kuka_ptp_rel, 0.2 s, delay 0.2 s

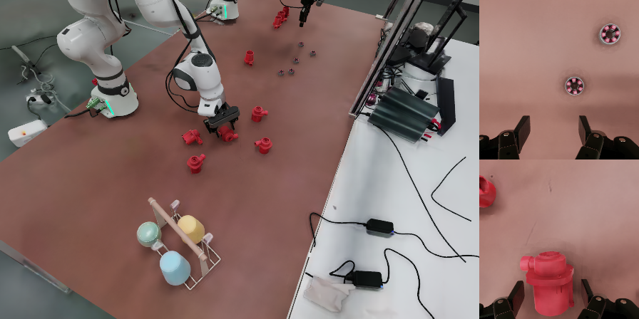R joints -2 18 10 -146 13 176 32, 501 -448 36, 22 9 -97, -58 -79 -20, 72. L joints -19 11 13 -134 0 146 -5, 523 503 126, 3 5 -100, 2 -100 -4, 57. Camera 853 -1126 859, -22 56 -80, 89 44 6

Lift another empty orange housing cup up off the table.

R: PTP_REL {A1 -0.04, A2 -0.03, A3 0.01, A4 0.03, A5 0.00, A6 -0.06, A7 -0.02}
R: GRIP(71.7)
L: PTP_REL {A1 0.21, A2 1.04, A3 -0.38, A4 1.20, A5 -0.55, A6 -0.33, A7 0.04}
L: GRIP(57.6)
